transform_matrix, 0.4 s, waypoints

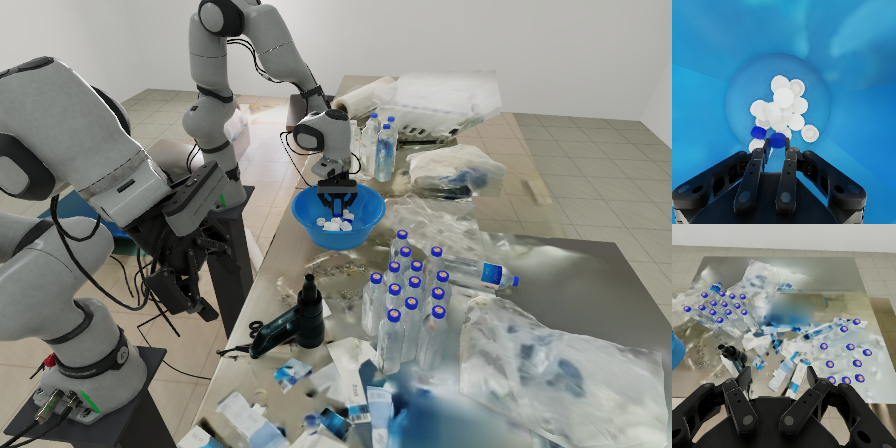R 349 -449 397, 48 -1 -88, -1 -100 1, 90. L 431 288 43, 1 0 -100, -99 -11 -1, 27. Camera 552 -826 816, -9 80 -59, 99 11 0
right matrix: 0.875 -0.014 0.484 0.349 -0.008 -1.000 -0.015 -0.449 0.484 0.009 -0.875 0.397; gripper: 0.090
left matrix: 0.109 -0.994 0.009 0.431 -0.994 -0.109 0.002 0.288 -0.001 -0.009 -1.000 0.043; gripper: 0.027

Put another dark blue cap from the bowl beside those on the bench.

left matrix: 0.109 -0.994 0.002 0.408 -0.994 -0.109 -0.002 0.294 0.002 -0.002 -1.000 0.147; gripper: 0.000
